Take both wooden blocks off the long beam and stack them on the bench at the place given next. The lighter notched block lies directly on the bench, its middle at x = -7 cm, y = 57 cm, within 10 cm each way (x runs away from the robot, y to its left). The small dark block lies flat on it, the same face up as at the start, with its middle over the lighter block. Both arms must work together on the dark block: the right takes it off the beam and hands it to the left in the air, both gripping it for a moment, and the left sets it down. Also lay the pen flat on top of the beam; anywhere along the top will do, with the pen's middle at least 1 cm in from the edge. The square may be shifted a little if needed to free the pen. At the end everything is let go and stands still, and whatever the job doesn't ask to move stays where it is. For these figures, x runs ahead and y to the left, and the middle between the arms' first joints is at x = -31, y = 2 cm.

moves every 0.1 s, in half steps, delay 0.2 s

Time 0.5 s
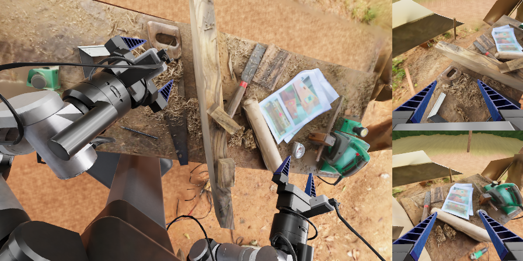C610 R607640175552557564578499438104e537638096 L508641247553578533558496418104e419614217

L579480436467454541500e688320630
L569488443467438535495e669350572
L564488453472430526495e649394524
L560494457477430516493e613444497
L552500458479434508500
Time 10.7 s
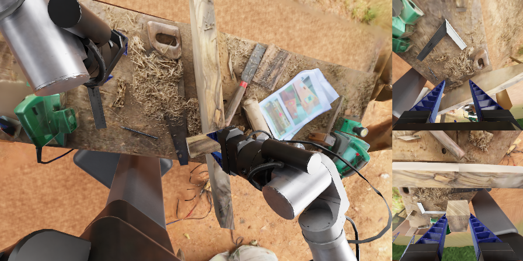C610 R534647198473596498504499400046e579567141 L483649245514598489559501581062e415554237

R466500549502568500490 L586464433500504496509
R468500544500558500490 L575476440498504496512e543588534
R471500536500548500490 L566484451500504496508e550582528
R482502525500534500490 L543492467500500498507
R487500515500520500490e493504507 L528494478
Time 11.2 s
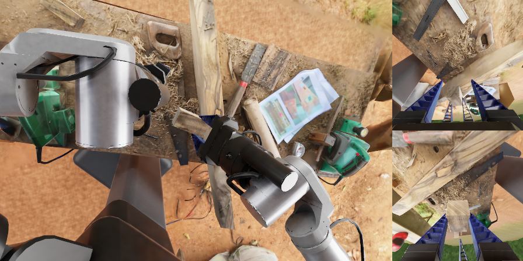C610 R526647211476596514447499415046e578565142 L502642230516598487560500580076e422567243

R493500507500508498490e498508504 L511498491
R494498500 L502500496
hold
hold
hold
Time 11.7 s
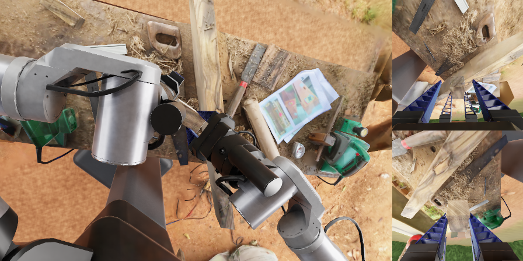C610 R524647212478596516440500420046e576565144 L505641227517598487560500580079e427573245

hold
L504506494
L513510491
L530518476500500500495
L543526467500498500495
L543528463498500500491
L541524467500500500493
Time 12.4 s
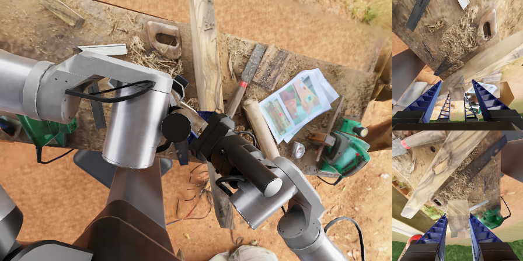C610 R524647212478596516440500420046e576565144 L511645223517598488559500581076e432578246

L530516478500500500493
L521508484500500500495
L510502497500498500464
L504500498500500500466
L502500502500500500479
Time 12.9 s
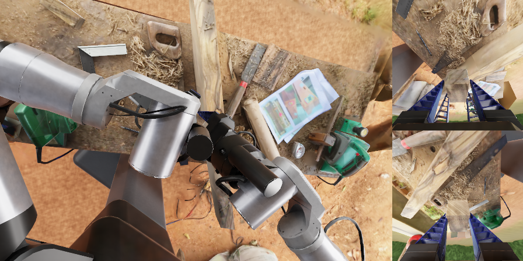C610 R524647212478596516440500420046e576565144 L517648217517598488559500580053e441584247

L502500500500500500487
L500500500500500500487
L500500500500500500487
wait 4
R500502502500500500530
R500502502500500500530
R498502500500500500521
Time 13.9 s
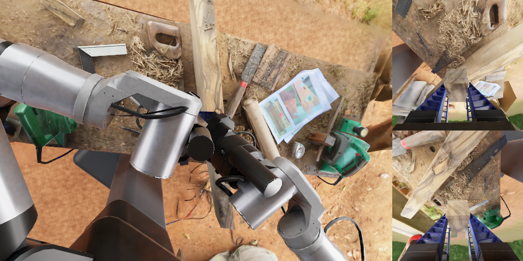C610 R525647213478596516440500420054e577565144 L517648218517598488559500580046e441584247

hold
R502500494 L489498509
R507498493 L479498516
R519492486 L455502536
R528488478 L434504551
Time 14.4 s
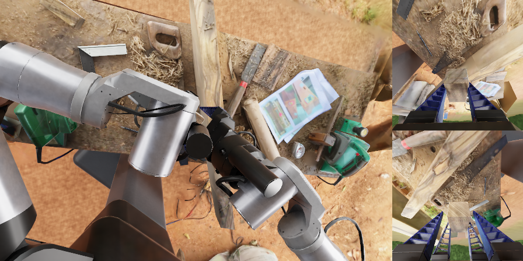C610 R525647212478596517440500420074e578565142 L515648219517598488559500581046e436582246

R543482467 L414514571
R549480460 L405524581
R556478450 L401534588
R557478442 L403536588e446442468
R557480438500500500507e534502423 L403538588500498502490e464452473
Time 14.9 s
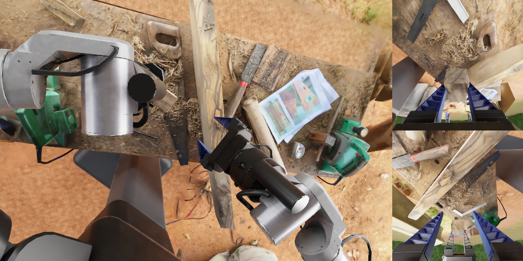C610 R536643203478596517440500420074e584562131 L494653237517598487561499579046e419569241

R555482438500500502507e530506422 L402538590
R553482436500500502507 L400538592
R555482436 L400536592
R551484442500500500505 L400538590
R547486446 L400538590
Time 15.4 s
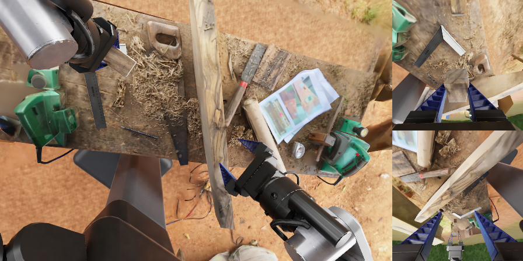C610 R551638187478596517440500420084e591561113 L470662258517598487562500579046e411561236

R538490457 L411536577
R529492464 L422530570
R518494477 L448520548
R511496485 L467510533
R504498494 L489504515
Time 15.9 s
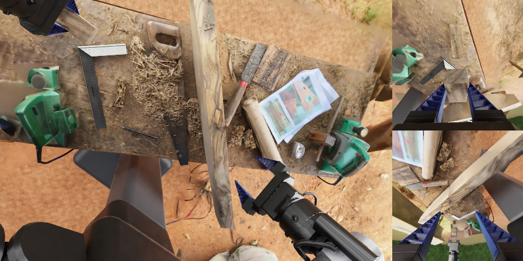C610 R561635177478596517440500420087e592559100 L449670276517598487560500580046e410569236

Re502510496 L496500506
hold
hold
hold
hold
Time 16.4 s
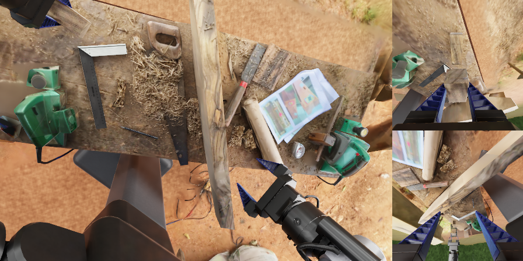C610 R561635176478596517440500420087e593560099 L448671278517598487560500580046e410573237

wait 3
L491510507
L481518514
L457540531
L442554545
L453562534
L474558522
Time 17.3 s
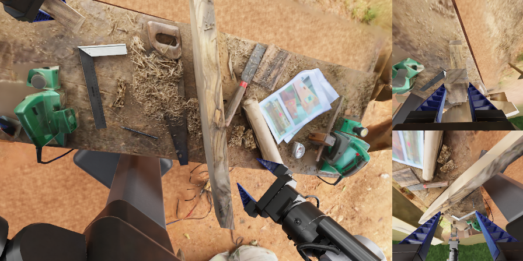C610 R561635176478596517440500420087e593560099 L440678283517598487562500579046e412580237

L489546509
L496530504
L500514502500500500524
L500506498500500500524
L498502498500500502517
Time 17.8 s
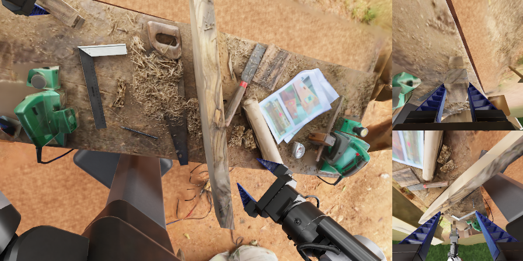C610 R561635176478596517440500420087e593560099 L437688286517598488560499580051e419591239

hold
hold
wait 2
L500486500
L500472500
L500446498
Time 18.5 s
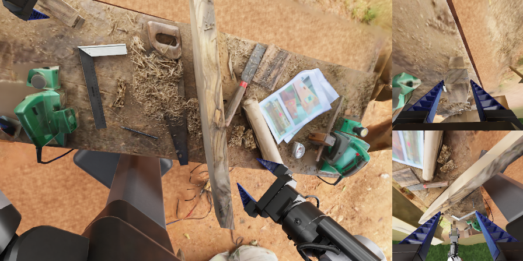C610 R561635176478596517440500420087e593560099 L437687286516598487560500580068e418589238

L502428494
L520442478
L536468457498498500500
L560496427498496500500
L573508412500496500500
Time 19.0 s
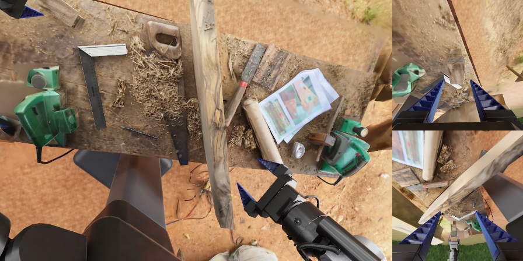C610 R561635176478596517440500420087e593560099 L441674283517598488559500581068e411577237

L585516389496498498500
L583516386496496500500
L578514384498494500495
L576512380498494500495
L566512379496496500490e496512498
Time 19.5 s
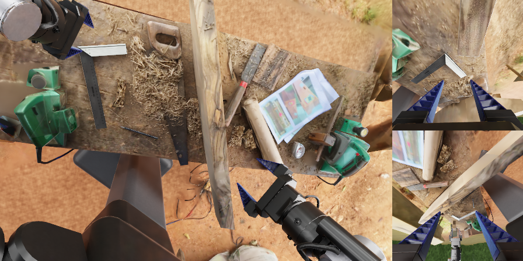C610 R561635176478596517440500420087e593560099 L461677259518598491551499586067e408567235

L566510381496498498492e494530498
L548508406498498498491
L534506425498498498494
L525506434498498500491
L528506430498498500494
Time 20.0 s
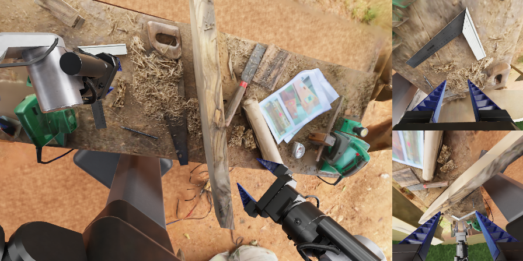C610 R561635176478596517440500420087e593560099 L474680235518598491547499588053e408572235

L534510408498496500489
L539514385498494498491
L539518369498494498490
L531522364498496500494e504636448
L520526377496496500500e503624436
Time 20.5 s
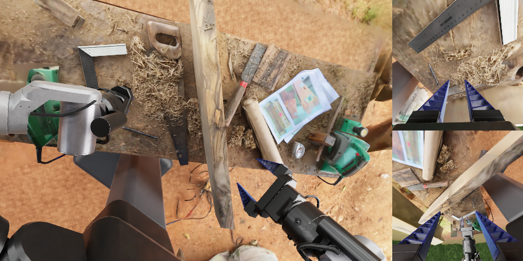C610 R561635176478596517440500420087e593560099 L482683212518598493541499591038e408589231

L509526390496494500500
L500520426
L498512448
L498506480
L499502490
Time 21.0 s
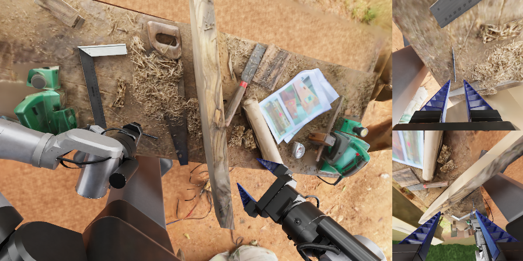C610 R561635176478596517440500420087e593560099 L486689190519598493539499592035e409611220

hold
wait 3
L502514498500498500495
L504528496500498500495
L502550496500500500490
L500564496500500500492
